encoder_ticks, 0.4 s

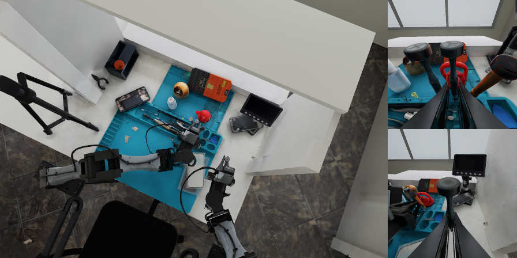R joints 44 96 27 55 35 8, 355 -193 138, 97 14 -19, 14 -99 -1, 10. L joints -57 149 97 34 -55 -15, 449 -33 60, 98 -1 -18, -1 -100 1, 19. Camera 236 -111 1098, 18 8 -98, 42 -91 0
2549,3139,2359,2678,2446,2140,10,1403,3739,3154,2433,1426,1873,19

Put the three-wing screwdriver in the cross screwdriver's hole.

2549,3139,2359,2678,2446,2140,0,1402,3734,3158,2427,1427,1873,0
